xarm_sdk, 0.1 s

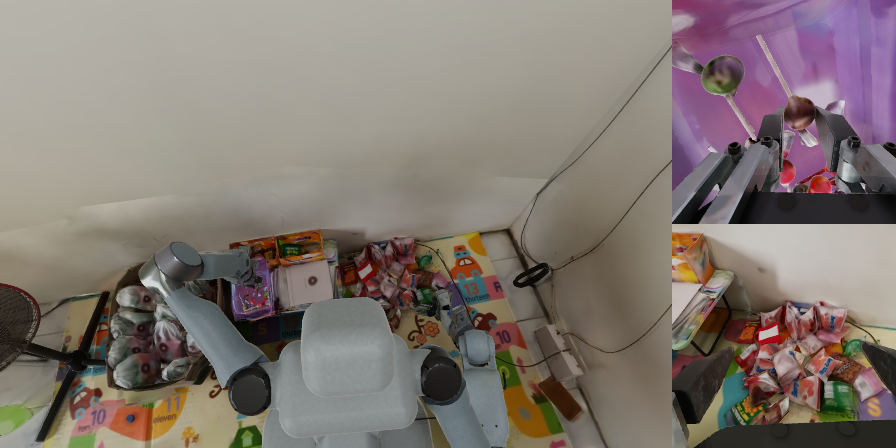R 303 -311 386, 78 26 -57, 32 -95 0, 101. L 425 322 211, 3 -6 -100, -14 -99 6, 24. Camera -86 18 1635, 48 -3 -88, -8 -100 -1
right.set_servo_cartesian([302.6, -311.3, 385.5, 179.7, -55.3, 18.9])
right.set_gripper_position(850)
left.set_servo_cartesian([425.1, 322.1, 210.6, 176.7, -2.3, -7.8])
left.set_gripper_position(204)

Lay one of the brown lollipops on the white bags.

left.set_servo_cartesian([425.2, 322.6, 228.8, 176.7, -2.2, -7.7])
left.set_gripper_position(0)
